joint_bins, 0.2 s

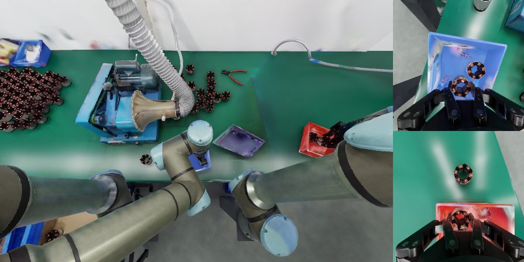R joints 27 -72 117 -135 -90 -127, 352 -637 40, 0 1 -100, -91 42 0, 49. L joints 28 -90 137 -138 -91 9, 289 -6 46, 0 0 -100, 94 35 0, 49. Camera 150 6 788, 32 0 -95, 0 -100 0

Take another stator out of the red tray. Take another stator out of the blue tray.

128 122 124 138 128 128 102 128 112 120 152 128 127 102
